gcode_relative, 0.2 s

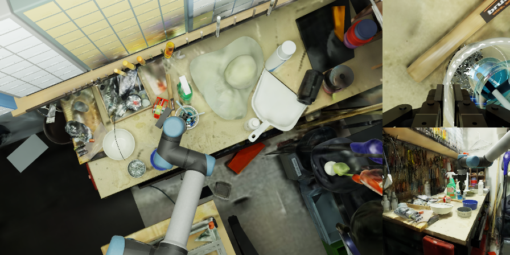R 534 -280 81, 5 -8 -100, 58 -81 10, 8. Camera 411 -288 1550, 7 -2 -100, -38 -93 0

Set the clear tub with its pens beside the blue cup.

G91 G1 X-0.3 Y-0.3 Z15.2 A0.1 B0.2 C0.0 S0.2
